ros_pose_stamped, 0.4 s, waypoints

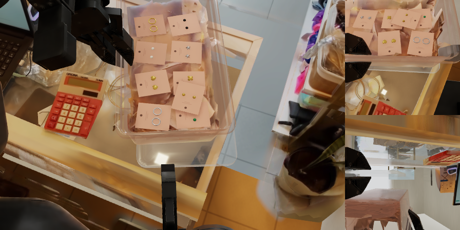R 213 -178 67, 100 6 -5, 5 0 100, 12. L 389 -92 198, 3 -37 -93, -8 93 -37, 12. Camera 18 -186 731, 43 0 -90, 3 -100 1
right_pose: {position: {x: 0.2128, y: -0.1778, z: 0.0670}, orientation: {x: 0.497, y: 0.528, z: 0.502, w: 0.472}}
right_gripper: {position: 0.0119}
left_pose: {position: {x: 0.3887, y: -0.0922, z: 0.1977}, orientation: {x: -0.043, y: 0.981, z: -0.188, w: 0.005}}
left_gripper: {position: 0.0116}

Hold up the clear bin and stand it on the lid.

right_pose: {position: {x: 0.2146, y: -0.1679, z: 0.0634}, orientation: {x: 0.495, y: 0.530, z: 0.504, w: 0.469}}
right_gripper: {position: 0.0000}
left_pose: {position: {x: 0.3885, y: -0.0924, z: 0.1977}, orientation: {x: -0.043, y: 0.981, z: -0.187, w: 0.005}}
left_gripper: {position: 0.0000}
